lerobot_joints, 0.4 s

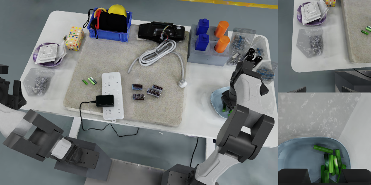R joints -11 110 83 -57 18 45, 341 -340 19, 4 -33 -94, -84 -52 15, 13. L joints 75 80 83 -85 33 72, 115 467 173, 56 -1 -83, 1 -100 1, 73. Camera -59 -45 873, 41 10 -91, 23 -97 0
{"right_j1.pos": -11.3, "right_j2.pos": 110.4, "right_j3.pos": 83.2, "right_j4.pos": -56.8, "right_j5.pos": 18.2, "right_j6.pos": 45.2, "right_grip.pos": 18, "left_j1.pos": 75.4, "left_j2.pos": 79.8, "left_j3.pos": 83.4, "left_j4.pos": -84.5, "left_j5.pos": 33.2, "left_j6.pos": 72.3, "left_grip.pos": 99}

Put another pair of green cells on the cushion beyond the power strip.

{"right_j1.pos": -10.7, "right_j2.pos": 102.7, "right_j3.pos": 83.4, "right_j4.pos": -58.0, "right_j5.pos": 17.8, "right_j6.pos": 44.5, "right_grip.pos": 0, "left_j1.pos": 75.4, "left_j2.pos": 79.8, "left_j3.pos": 83.4, "left_j4.pos": -84.5, "left_j5.pos": 33.2, "left_j6.pos": 72.3, "left_grip.pos": 99}
